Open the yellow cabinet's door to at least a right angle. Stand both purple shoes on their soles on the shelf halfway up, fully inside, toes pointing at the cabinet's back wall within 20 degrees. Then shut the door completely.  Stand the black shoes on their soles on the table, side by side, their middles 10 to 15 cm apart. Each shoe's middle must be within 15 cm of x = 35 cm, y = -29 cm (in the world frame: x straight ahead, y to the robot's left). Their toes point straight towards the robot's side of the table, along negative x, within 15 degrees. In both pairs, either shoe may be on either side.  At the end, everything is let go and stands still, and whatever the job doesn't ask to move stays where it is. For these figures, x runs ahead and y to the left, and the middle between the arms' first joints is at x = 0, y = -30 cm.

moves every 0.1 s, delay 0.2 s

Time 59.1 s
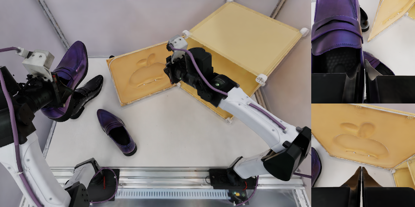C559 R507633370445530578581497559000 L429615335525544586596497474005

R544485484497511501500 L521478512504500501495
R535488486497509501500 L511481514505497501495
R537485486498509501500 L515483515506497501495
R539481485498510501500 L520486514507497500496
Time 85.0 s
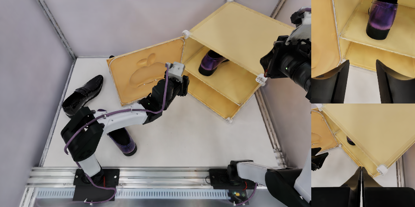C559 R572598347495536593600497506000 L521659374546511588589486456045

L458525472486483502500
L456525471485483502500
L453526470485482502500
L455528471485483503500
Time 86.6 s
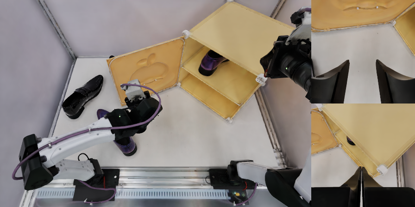C559 R572598347495536593600497506000 L479667347494550587593472523045

L445514468490481505500
L445513467490481505500
L445514467489482505500
L444514465489482506500
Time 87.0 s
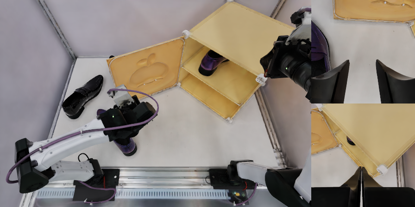C559 R572598347495536593600497506000 L468669341483557580588473538045

L444515464489482506500
L443517464488482507500
L453515471490486508500
L452519470489486511500
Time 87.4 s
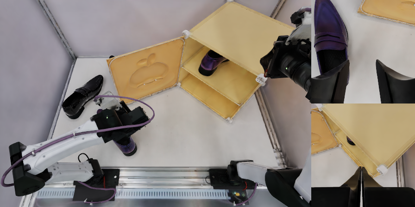C559 R572598347495536593600497506000 L458671333472564571581475554045

L450523469488486513500
L450524469487486514500
L453526471486487518500
L459524475486489519500
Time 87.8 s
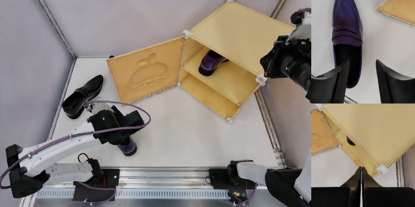C559 R572598347495536593600497506000 L450675328463569563574481565045

L464525477486491521500
L469520481489494519500
L473517484490496518500
L475514486491498517500
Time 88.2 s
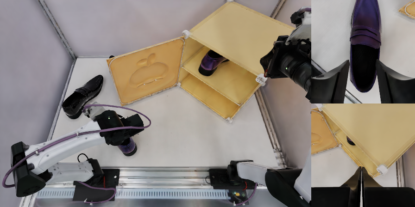C559 R572598347495536593600497506000 L445680324452570553569493572045

L476515487491498518500
L476514488491499517500
L480510490493499515500
L483507492494500512500
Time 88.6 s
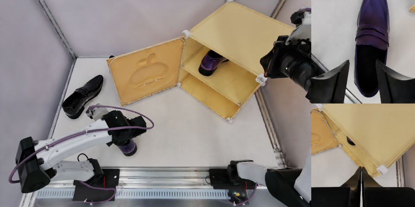C559 R572598347495536593600497506000 L444684323447569549568501573045

L486506494495501511500
L486504494496501510500
L485503494496501510500
L484503493496501510500
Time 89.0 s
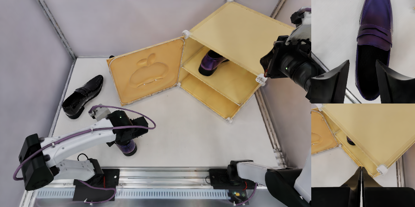C559 R572598347495536593600497506000 L444685323446569548568502573045

L484502493496501510500
L483502492496501511500
L483502492495500511500
L483502492495501511500
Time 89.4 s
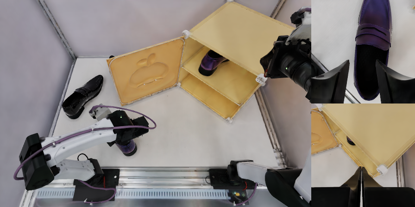C559 R572598347495536593600497506000 L445685323446569548568502573045

L483502492495501511500
L483501492496501510500
L483501492496501510500
L483501492496500510500
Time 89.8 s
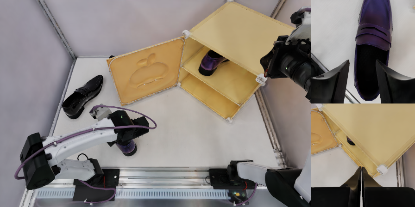C559 R572598347495536593600497506000 L445685323446569548568502573045

L483501492496501510500
L483501492496501510500
L483501492496501510500
L483502493497501509500
L483504493497502508500
L482508494498502507500
L481512494499503505500
L481518495500503505500
L481522496500503505500
L484527498499503507500
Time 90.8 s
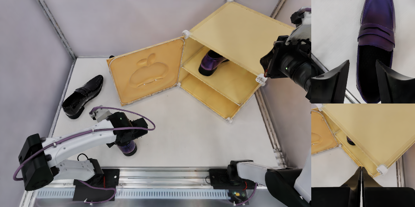C559 R572598347495536593600497506000 L442689322447570548569503573045

L486530499499502508500
L488528500499502508500
L489525499499502509500
L489518500500502508500
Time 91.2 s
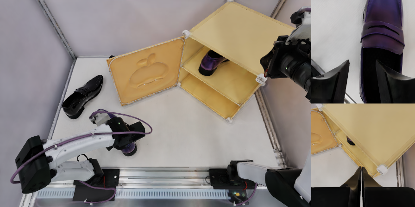C559 R572598347495536593600497506000 L441698322446570548569504572045

L488513499500502507500
L487507499501502507460
L486504498500502508460
L486501498500501508469
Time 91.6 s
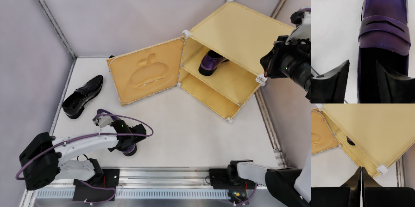C559 R572598347495536593600497506000 L442702322447570548570504572032

L487500499501501507494
L488500500501500507495
L488500500501500507495
L488488504505501507495
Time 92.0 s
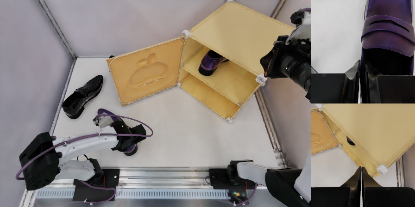C559 R572598347495536593600497506000 L441701322446570547570506571006

L489475509509501507495
L490463510510501505495
L492451511511501503495
L493441509511501500495
L491437505510502500495
L489443498506504500495
L489449492502506500495
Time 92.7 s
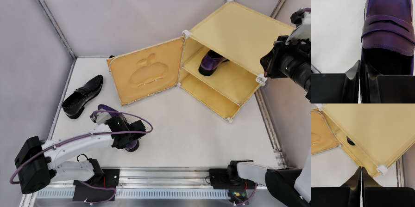C559 R572598347495536593600497506000 L444688324453571552570495571006

L492462484498511498495
L496472478494515495495
L502480477494519493495
L507483478494522491495
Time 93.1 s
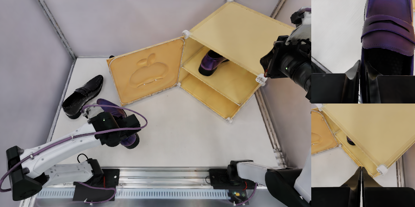C559 R572598347495536593600497506000 L445679321462575554574490566006

L516481484497524491495
L523480489500526490495
L531476497504527490495
L536473503507527489495
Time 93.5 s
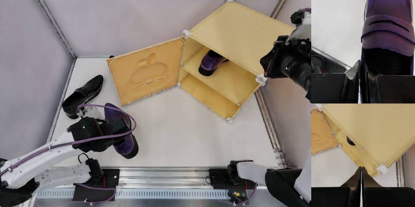C559 R572598347495536593600497506000 L447675314481583553585487551006

L536472508510524491495
L535472511511521492495
L530475511511516493495
L525478512510511494495
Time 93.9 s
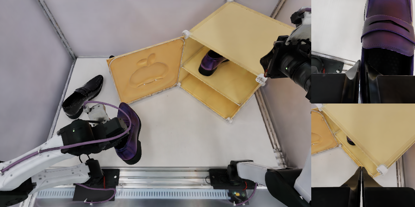C559 R572598347495536593600497506000 L455671313499582557594481528006

L516486509507507497495
L510492506505504498495
L506495504503502499495
L505497503502501499495
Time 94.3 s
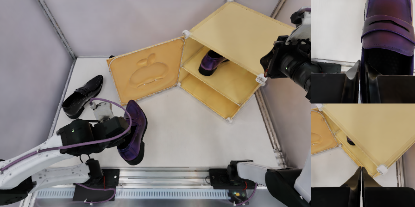C559 R572598347495536593600497506000 L457670313504581558596481519006

L503499502502500500495
L501501501501500501495
L499502501501500502495
L498503500501500502495
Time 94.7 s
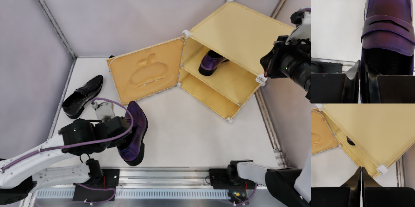C559 R572598347495536593600497506000 L458670313504582557597483518006

L499502501
L500501502
L500501502
L500501502
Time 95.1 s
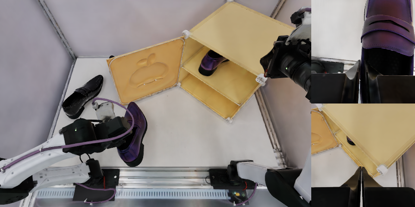C559 R572598347495536593600497506000 L457671312503583556597484518006

L500501502
L500500502
L501500502
L500500503
L500500503
L500500503
L500500503
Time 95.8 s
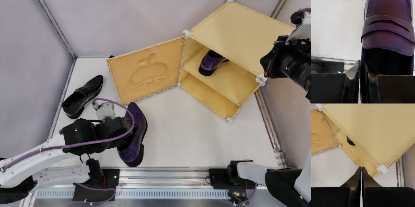C559 R572598347495536593600497506000 L457671312503583556597485518006

L500500503
L500500503
L504500505503500501495
L508499507504502501495
L518496512506506501495
L526492516508509501495
L537485522512514499495
L545479525515517497495
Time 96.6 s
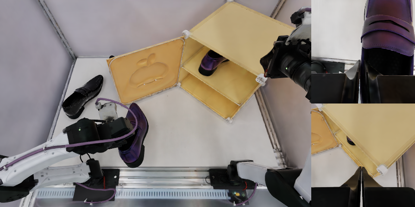C559 R572598347495536593600497506000 L459672313502583555598488513006

L541475524515515495495
L544469525517515493495
L547464526518516492495
L544465525517515492495
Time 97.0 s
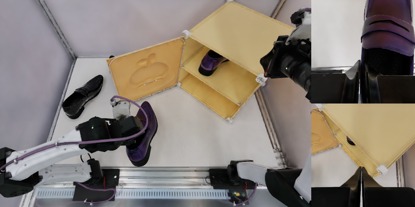C559 R572598347495536593600497506000 L468672316509580559600491497006

L549463524517516491495
L551461524518517491495
L548462521517516491495
L552459521517517490495
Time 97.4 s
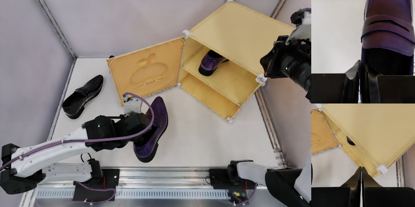C559 R572598347495536593600497506000 L479669321521574564597492477006

L555457521517518489495
L552458518516517488495
L556456517516518487495
L558453516517520487495
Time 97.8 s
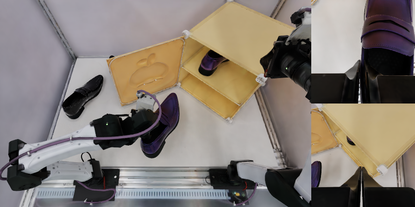C559 R572598347495536593600497506000 L488666325529568567593496463006

L555454514515518487495
L559450514516520486495
L560447514517521485495
L556448512516519484495
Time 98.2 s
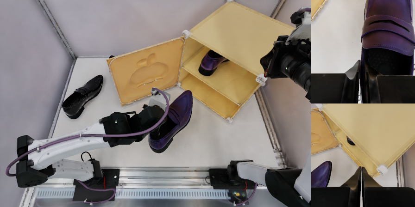C559 R572598347495536593600497506000 L499663329541562567585502447006

L558446516517518483495
L559445520517517483495
L549447518514513483495
L543448517513510482495
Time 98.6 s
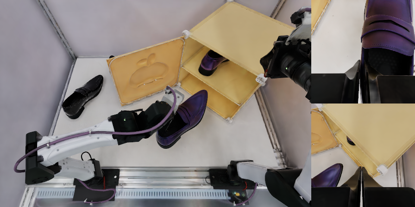C559 R572598347495536593600497506000 L511661332552556564575507434006

L542448521512509482495
L547447529513508481495
L543449527511506481495
L541450526511506480495
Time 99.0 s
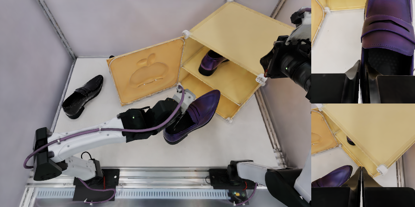C559 R572598347495536593600497506000 L518659335557553563570510429006

L541450527511505480495
L548447534512505479495
L542447530511504479495
L542447532511503478495
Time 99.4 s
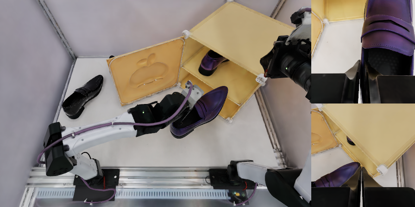C559 R572598347495536593600497506000 L526660341560550563567511427006

L531447522510503479495
L538444528510503478495
L543444534511503478495
L538445530510503479495
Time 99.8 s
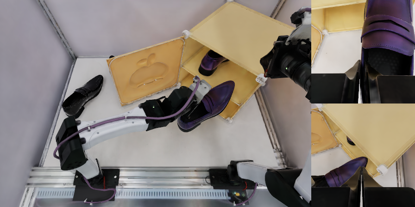C559 R572598347495536593600497506000 L534661348562547564567511427006

L539446533511503478495
L529446523510503480495
L536443529511503479495
L541442534511503478495
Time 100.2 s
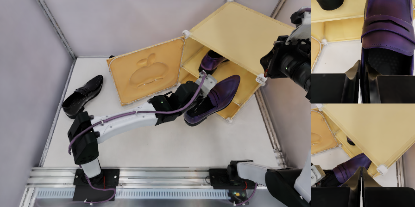C559 R572598347495536593600497506000 L540662354562544565568511427006

L536442530511503478495
L535444531511503479495
L535448532510503481495
L542447538510503481495
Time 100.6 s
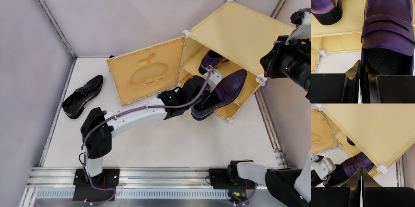C559 R572598347495536593600497506000 L547663361564541565568510427006

L537448534510503482495
L531457530509503484495
L527462527508503485495
L526465524508503484495
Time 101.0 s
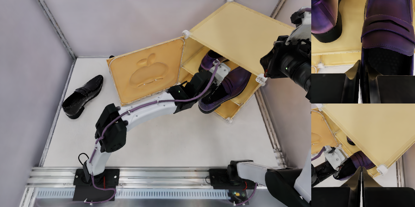C559 R572598347495536593600497506000 L557664370565537566568510428006

L523470521508503484495
L516471515508503485495
L513477512507503487495
L510482510506502489495
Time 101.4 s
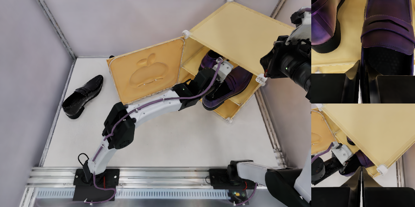C559 R572598347495536593600497506000 L561664374567533566568508427006

L509487508505502490495
L507490508505502491495
L505493507504501492495
L503496507503501495495
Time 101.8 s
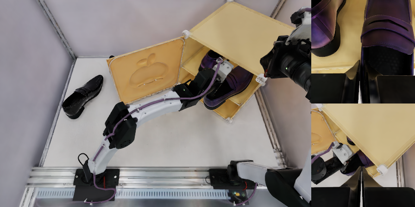C559 R572598347495536593600497506000 L562664375568531567568508427006

L502498506503500496495
L501501506502499498495
L499504506502498499495
L498503507
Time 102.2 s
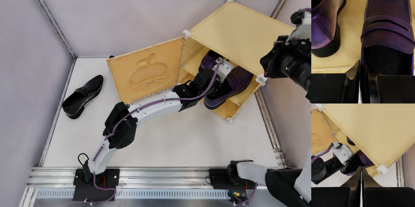C559 R572598347495536593600497506000 L562664375568530567568508428006

L498503508
L498503508
L498503508
L498503508
L498504508
L498503507
L499503506
L500503506
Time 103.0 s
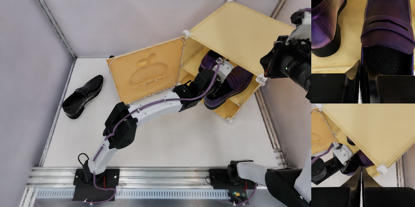C559 R572598347495536593600497506000 L562664375567530568569508428006

L500503506
L500503506
L499503506
L500503506
L500503506
L500503506
L500503506
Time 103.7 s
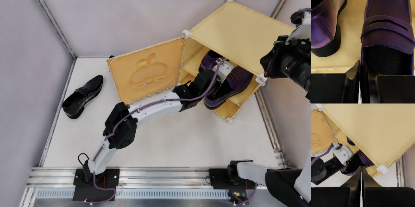C559 R572598347495536593600497506000 L562664375567530568569508428005

L500503506
L500503506501500499539
L500503506501500499539
L500504505501500499533
L499512501498501502500
L498517499497502504500
L497519499496502505500
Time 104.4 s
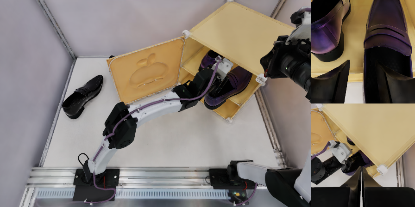C559 R572598347495536593600497506000 L563660377567523570571507430043

L497520498496502506500
L493529495494502511500
L489537492492502515500
L486524489492502516500
L483510485493502515500
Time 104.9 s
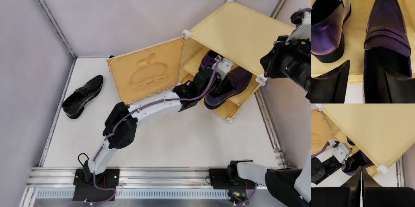C559 R572598347495536593600497506000 L563660377567524570571507430043

L483489482495502513500
L483465480498501508500
L480452472499502505500
L477446462
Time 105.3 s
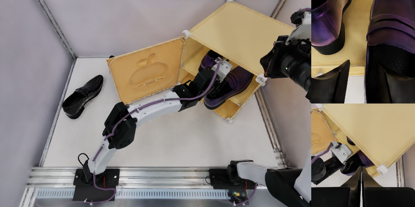C559 R572598347495536593600497506000 L559664375563533570571511431043

L474449453499503499500
L474459448499503497500
L477471454498503497500
L477484457497502497500
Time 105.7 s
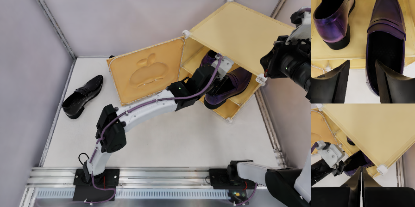C559 R572598347495536593600497506000 L553650366563532571571512431043

L476490458497502496500
L475494459497502496500
L477496459498502495540
L479497461499502493540
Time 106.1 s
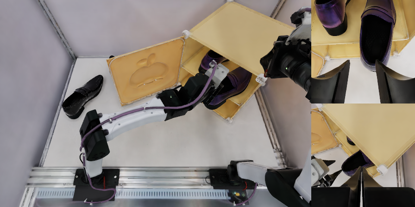C559 R572598347495536593600497506000 L546652355563535569571511430043

L483499469499502494531
L487506475499502495505
L491507481499502495500
L493506485499502495500
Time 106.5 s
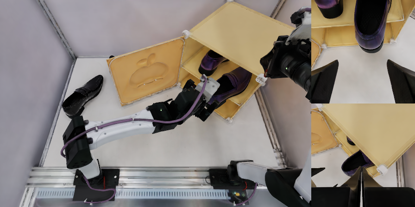C559 R572598347495536593600497506000 L540655346564535569571509430085

L495502487500502496500
L498496489500502495500
L505476492502503489500
L511460495504504484500
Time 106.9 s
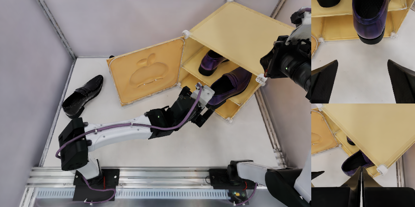C559 R572598347495536593600497506000 L537662344563535569571509430085

L511459496504504485500
L508466495503504488500
L504473493501504492500
L502478492501504494500
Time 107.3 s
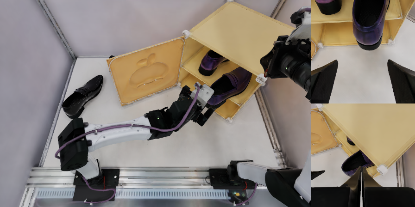C559 R572598347495536593600497506000 L540658345566527570572505430085

L502481492500504495500
L501481492500504495500
L501482492500504496500
L501483492500504496500
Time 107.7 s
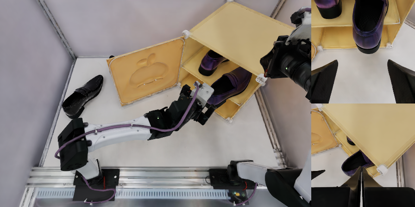C559 R572598347495536593600497506000 L540657345566526570572504430085

L501483492500504496500
L501483492500504496500
L501483492500504496500
L501483492500504496500
L501485492500504497500
L501490493499503498500
L502496495
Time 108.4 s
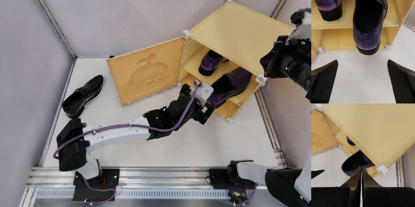C559 R572598347495536593600497506000 L539653344568523570571502430085

L503501496
L503502497
L503502497
L503502497
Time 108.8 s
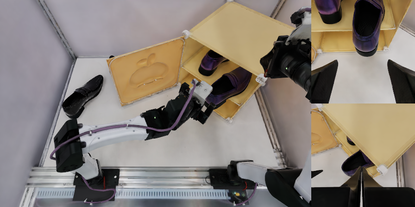C559 R572598347495536593600497506000 L540652343569522569571501429085

L503502497
L503502497
L503502497
L502501498
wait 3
L501502501
